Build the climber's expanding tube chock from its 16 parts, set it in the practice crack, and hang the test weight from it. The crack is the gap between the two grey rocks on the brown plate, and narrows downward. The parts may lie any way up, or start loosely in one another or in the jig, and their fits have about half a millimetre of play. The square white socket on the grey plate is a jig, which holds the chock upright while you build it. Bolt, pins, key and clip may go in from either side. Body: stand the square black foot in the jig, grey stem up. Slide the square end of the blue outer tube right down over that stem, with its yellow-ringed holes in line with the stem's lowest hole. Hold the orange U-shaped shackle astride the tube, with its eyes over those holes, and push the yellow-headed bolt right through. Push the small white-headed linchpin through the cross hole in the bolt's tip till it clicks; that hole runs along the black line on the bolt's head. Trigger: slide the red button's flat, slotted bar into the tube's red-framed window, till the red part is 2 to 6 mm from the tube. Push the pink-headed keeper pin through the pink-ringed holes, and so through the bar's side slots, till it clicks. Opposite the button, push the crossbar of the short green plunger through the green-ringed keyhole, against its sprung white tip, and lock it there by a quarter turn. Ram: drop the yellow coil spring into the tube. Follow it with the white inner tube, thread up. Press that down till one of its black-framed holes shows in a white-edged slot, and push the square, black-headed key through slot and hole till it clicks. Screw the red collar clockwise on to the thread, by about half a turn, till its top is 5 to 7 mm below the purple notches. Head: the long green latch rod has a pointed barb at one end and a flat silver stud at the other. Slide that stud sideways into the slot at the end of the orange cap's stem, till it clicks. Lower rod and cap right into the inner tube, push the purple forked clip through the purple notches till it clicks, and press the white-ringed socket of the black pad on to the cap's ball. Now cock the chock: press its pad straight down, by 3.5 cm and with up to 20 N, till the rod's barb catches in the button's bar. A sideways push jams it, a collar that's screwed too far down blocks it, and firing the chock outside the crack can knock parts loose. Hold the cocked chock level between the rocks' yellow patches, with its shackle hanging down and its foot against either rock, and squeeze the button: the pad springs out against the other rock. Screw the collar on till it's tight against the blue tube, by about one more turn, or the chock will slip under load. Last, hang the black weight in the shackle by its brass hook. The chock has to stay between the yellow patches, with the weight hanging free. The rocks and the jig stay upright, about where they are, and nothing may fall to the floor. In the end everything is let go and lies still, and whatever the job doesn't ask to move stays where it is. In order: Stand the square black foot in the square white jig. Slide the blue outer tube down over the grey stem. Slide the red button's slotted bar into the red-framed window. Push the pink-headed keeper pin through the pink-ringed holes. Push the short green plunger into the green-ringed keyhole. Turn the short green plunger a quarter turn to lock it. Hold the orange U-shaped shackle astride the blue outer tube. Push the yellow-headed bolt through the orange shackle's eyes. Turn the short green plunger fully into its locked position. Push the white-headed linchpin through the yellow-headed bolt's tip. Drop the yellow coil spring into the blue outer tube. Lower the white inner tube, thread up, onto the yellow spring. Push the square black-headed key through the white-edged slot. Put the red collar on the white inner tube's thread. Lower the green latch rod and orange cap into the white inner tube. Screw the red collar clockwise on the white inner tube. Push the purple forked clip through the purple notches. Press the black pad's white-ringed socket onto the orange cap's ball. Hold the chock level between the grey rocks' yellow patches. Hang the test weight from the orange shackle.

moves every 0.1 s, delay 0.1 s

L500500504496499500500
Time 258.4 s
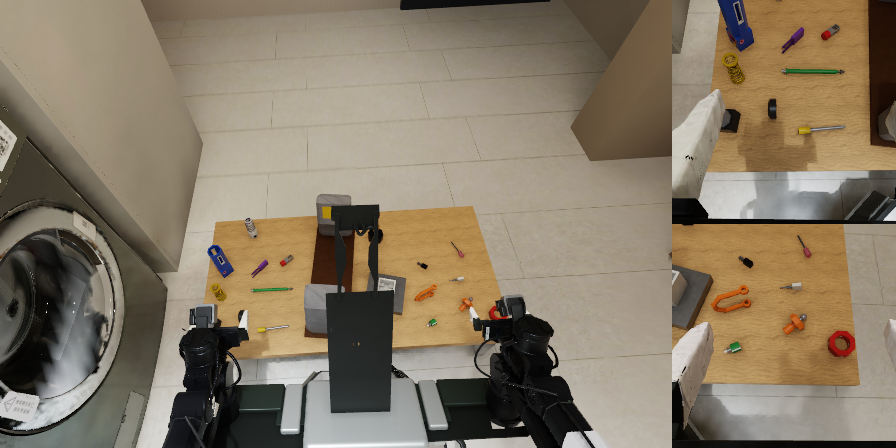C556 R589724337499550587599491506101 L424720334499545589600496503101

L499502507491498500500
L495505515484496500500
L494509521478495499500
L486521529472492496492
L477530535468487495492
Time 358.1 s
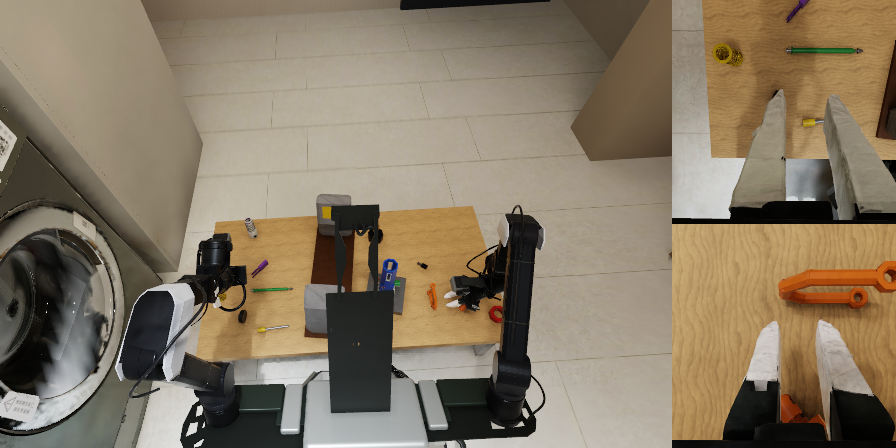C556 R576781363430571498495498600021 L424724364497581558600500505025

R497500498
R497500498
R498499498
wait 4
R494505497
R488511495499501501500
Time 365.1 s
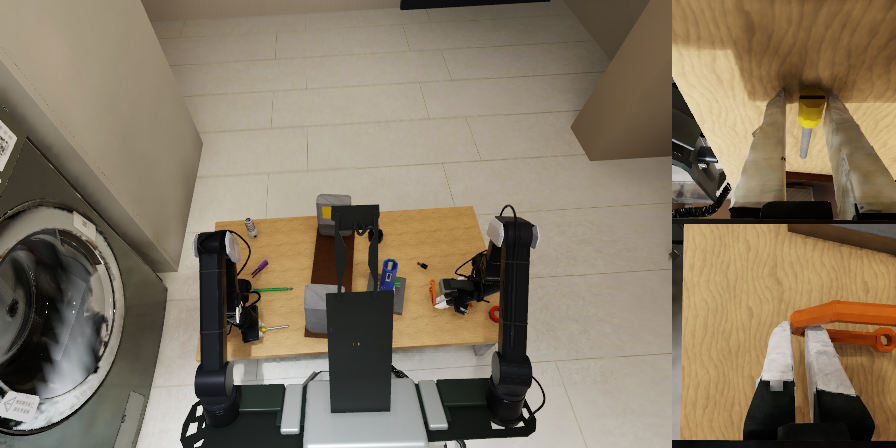C556 R567780361429570496496501600008 L430794346520598503486500599025

L500501502500500501475
L500501502500500501475
L500501502500500500488
L500501502500500500488
L500500502500500500488
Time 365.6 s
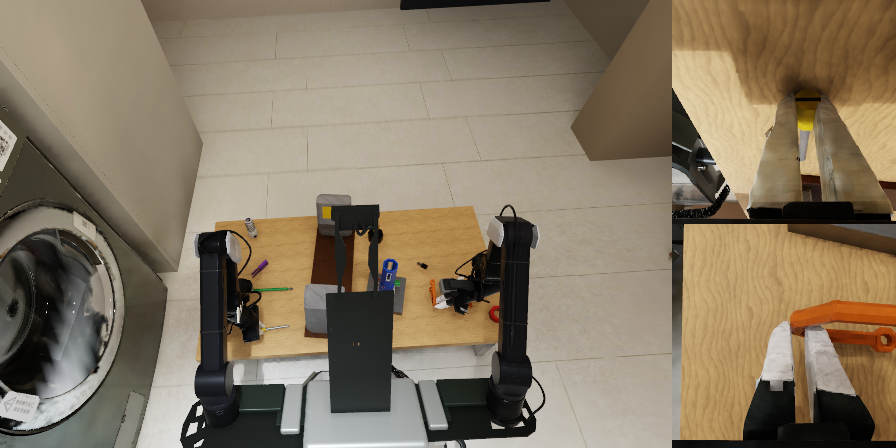C556 R567780361429570496496501600008 L431794347519598503486500599013

L500490501
L500480501
L500476502
L500478501
L500487498
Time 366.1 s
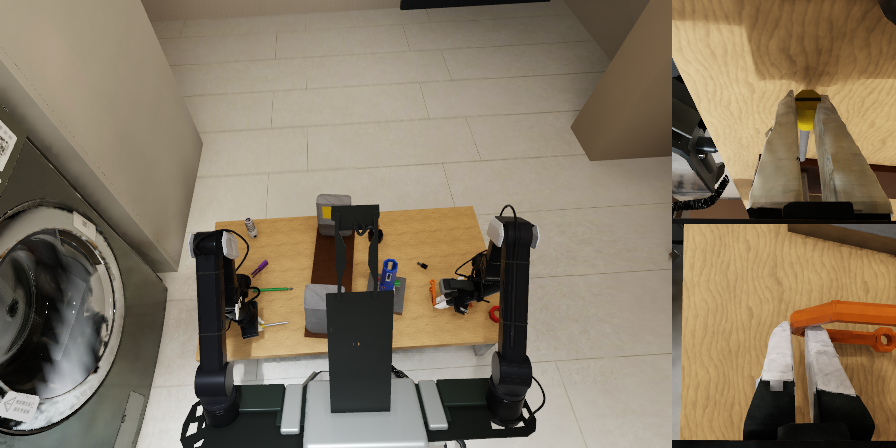C556 R567780361429570496496501600008 L431788348519598503486500599013

L500494498
L499499497
L499499496
L500499497
L500499497
L500500498
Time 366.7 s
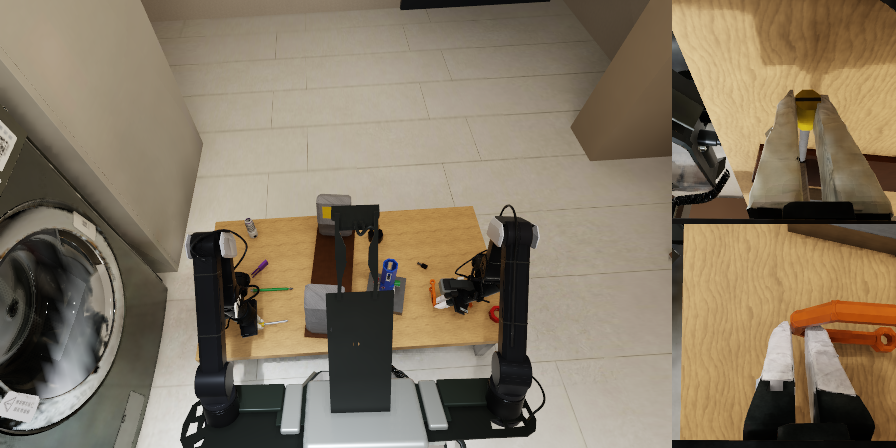C556 R567780361429570496496501600008 L431786348519598503486499599013

hold
hold
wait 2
R499500503497503500492 L500495506503500500490
R498500506493507499492 L500489513506500500490
R496499512488513499492 L500478525511500500490
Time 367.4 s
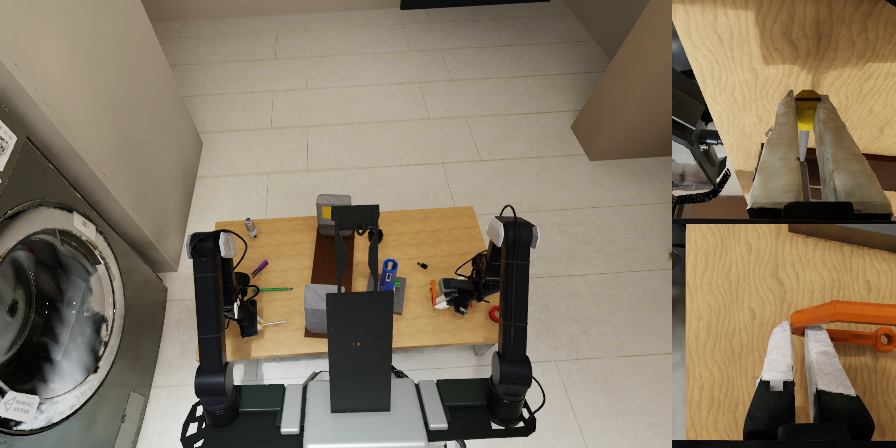C556 R567780360429570496499505600008 L431785348519598504486498599013

R494498518486517499492 L501471533515501501490
R491497522483521499492 L514477545513503500490
R489496524480524499492 L528486553508505498490
R488495525480525500492 L543492556504508497490
R488494525480525500492 L550493553502508497490
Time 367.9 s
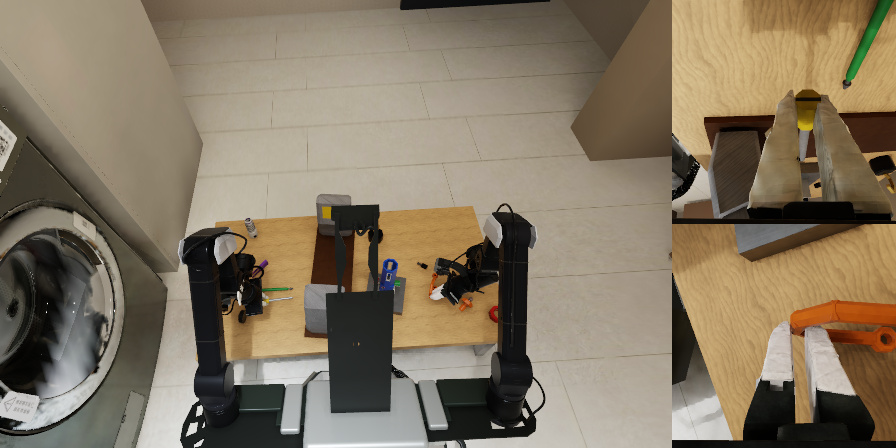C556 R564779369430572500538537585008 L437776366520596518490483598013

R488494524480525500492 L556491546501508496490
R487493525480525501492 L558488542501508496490
R486492524480525501492 L560481535501508497490
R485491524480526501492 L561477531502508497490
R484489523481526502492 L563472525502508496490
